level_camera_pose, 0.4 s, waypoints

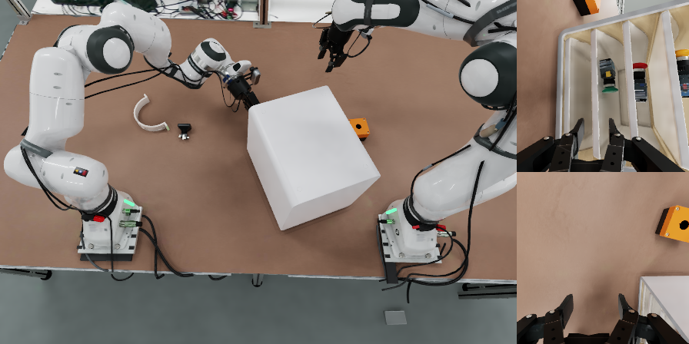R 254 834 808, -17 98 -6, 35 1 -94, 63. L 26 946 644, 60 27 -75, 11 -96 -26, 36. Camera 1066, 1 91 41, 100 -1 0
R563708452483598494535501406063 L507736411560527425511404474036

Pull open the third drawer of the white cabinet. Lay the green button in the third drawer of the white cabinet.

L504736411557531424514405472036
